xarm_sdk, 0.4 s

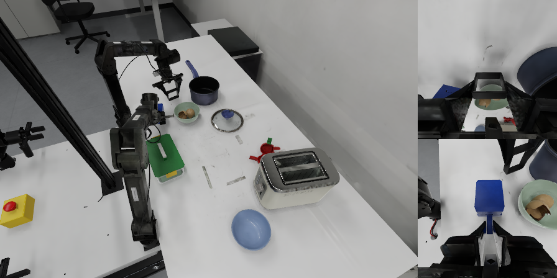R 171 190 62, 19 60 -78, 96 -26 3, 12. L 289 333 85, 7 -25 -97, 99 16 3, 61. Camera 123 -568 798, 24 58 -78, 92 -39 0
right.set_servo_cartesian([171.0, 190.5, 61.9, 177.9, -38.8, 76.0])
right.set_gripper_position(114)
left.set_servo_cartesian([288.5, 332.9, 84.7, 178.0, 14.7, 98.8])
left.set_gripper_position(591)

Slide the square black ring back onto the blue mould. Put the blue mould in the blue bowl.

right.set_servo_cartesian([212.6, 162.9, 95.7, 172.2, -38.1, 83.6])
right.set_gripper_position(0)
left.set_servo_cartesian([267.4, 288.4, 114.7, 173.6, 16.9, 88.4])
left.set_gripper_position(200)
